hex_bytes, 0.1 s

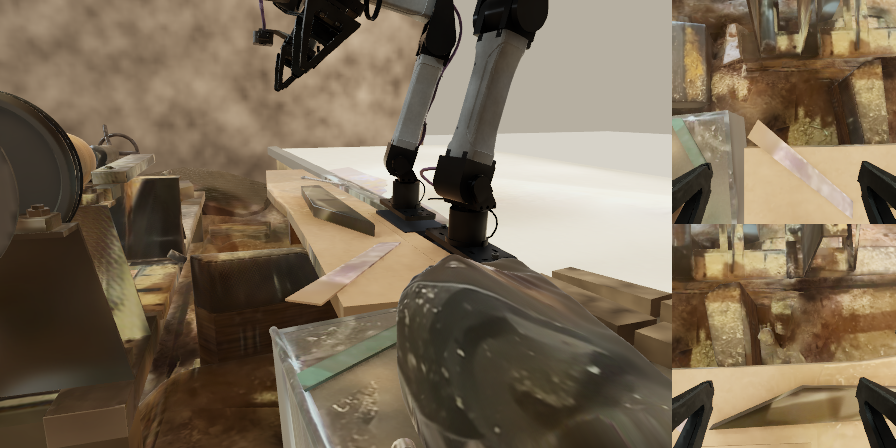R -118 -57 970, -48 87 -9, -20 -1 98, 90. L -42 -60 595, -48 87 -10, -20 1 98, 90. Camera 263, 0 25 97, 100 1 0

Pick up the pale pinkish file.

7CC83C8287DE7EE8A00007AC81382D83C7E174C5E4
